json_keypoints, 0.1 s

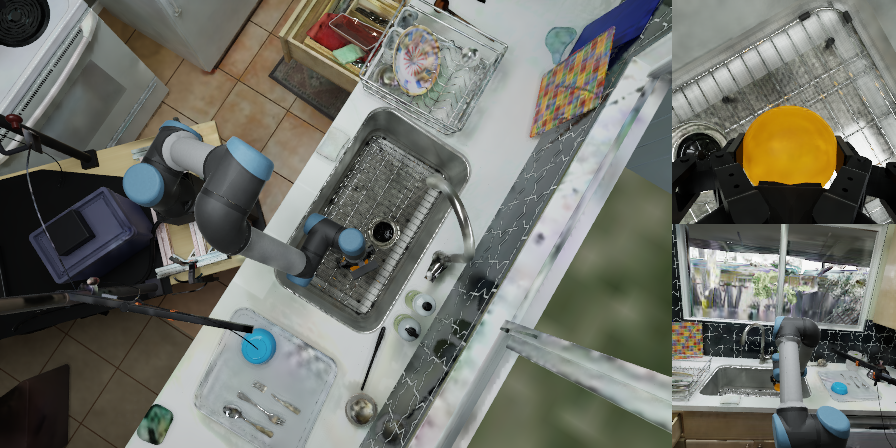R 550 -383 157, 5 -25 -97, -98 -22 0, 68. Camera 474 -352 1576, 3 9 -100, 96 -26 0
{"arm": {"points": [544.2, -353.4, 273.2, 593.3, -373.4, 157.0, 507.6, -392.3, 157.2]}}

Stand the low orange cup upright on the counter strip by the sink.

{"arm": {"points": [511.4, -305.4, 325.0, 542.0, -330.3, 209.1, 494.3, -340.8, 209.0]}}
